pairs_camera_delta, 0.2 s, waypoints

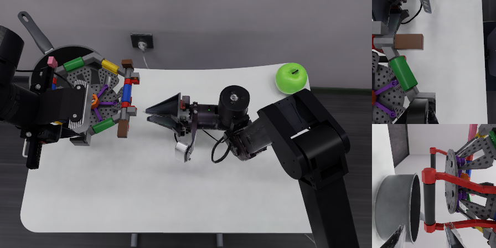R -75 -21 799, -100 -3 1, 0 -42 -91, 35. L -196 10 637, 50 31 81, -2 94 -35, 12. Camera 841, 2 -42 -91

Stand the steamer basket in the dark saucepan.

R: position x=+14 y=+2 z=-1 rotation rx=+0.8 ry=-0.5 rz=-0.5 grip=+1 | L: position x=-5 y=+1 z=+2 rotation rx=-0.1 ry=-1.6 rz=+0.3 grip=-12
